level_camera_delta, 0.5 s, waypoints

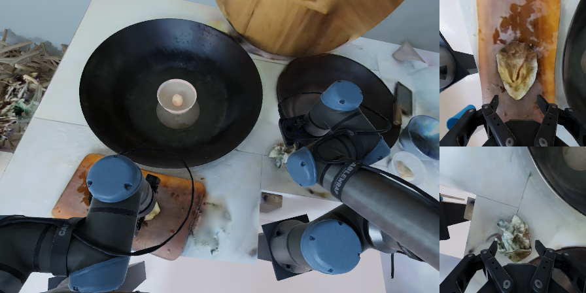R 335 686 301, 0 100 0, -19 0 98, 88. L -117 670 90, 0 100 0, 29 0 96, 87. Camera 744, 12 91 39, 99 -13 0

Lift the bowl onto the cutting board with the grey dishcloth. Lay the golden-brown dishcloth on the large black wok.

R496548500500500500500 L500542500500499500500
